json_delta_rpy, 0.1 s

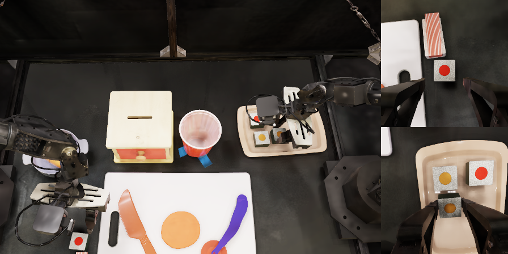R 167 -274 34, -1 28 -96, 100 6 1, 35. L -66 202 59, -54 7 -84, 12 99 1, 51. Camera -219 -29 866, 44 -2 -90, -2 -100 2

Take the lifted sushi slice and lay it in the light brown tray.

{"right": {"position": {"x": 0.4, "y": -0.4, "z": -0.1}, "grip": 0.42}, "left": {"position": {"x": -3.5, "y": -0.1, "z": -11.7}}}
